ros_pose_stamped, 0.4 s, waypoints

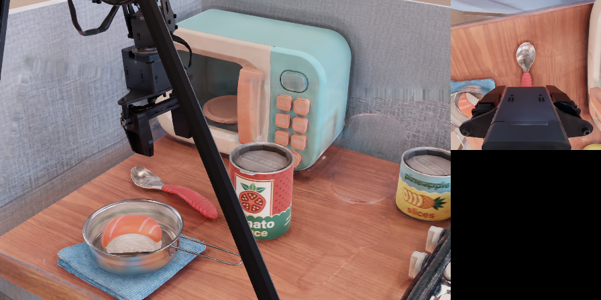R 370 150 77, -2 -11 -99, 99 -16 0, 50. Camera -125 -269 411, 72 49 -48, 56 -83 0
pose: {position: {x: 0.3701, y: 0.1495, z: 0.0768}, orientation: {x: 0.760, y: 0.648, z: -0.042, w: 0.036}}
gripper: {position: 0.0504}

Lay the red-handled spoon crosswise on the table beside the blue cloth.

pose: {position: {x: 0.3704, y: 0.1497, z: 0.0805}, orientation: {x: 0.758, y: 0.650, z: -0.039, w: 0.038}}
gripper: {position: 0.0518}
